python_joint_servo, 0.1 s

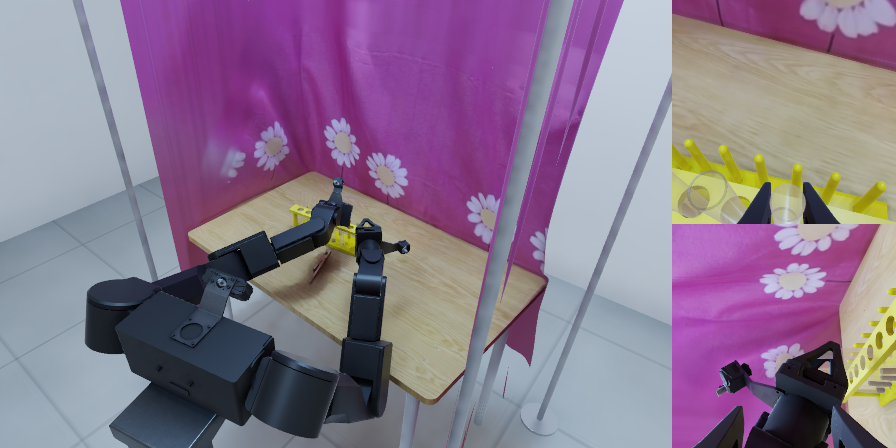R joints -40 2 10 -103 -103 -51 12, 706 -71 201, 88 48 1, 1 0 -100, 44. L joints 68 -1 -53 57 33 48 -49, 836 66 143, 88 12 -45, 14 -99 -1, 16. Torso joints 160. Base. Camera -302 -485 958, 74 37 -56, 45 -89 0
right.servo_j([-0.705, 0.041, 0.173, -1.793, -1.800, -0.893, 0.210])
right.gripper.move(0.044)
left.servo_j([1.184, -0.025, -0.932, 0.989, 0.579, 0.841, -0.863])
left.gripper.move(0.016)
torso.move(0.160)
base.move(0.000, 0.000, 0.000)

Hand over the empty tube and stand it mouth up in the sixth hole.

left.servo_j([1.177, -0.025, -0.932, 0.989, 0.581, 0.837, -0.864])
left.gripper.move(0.030)
base.move(0.000, 0.000, 0.001)
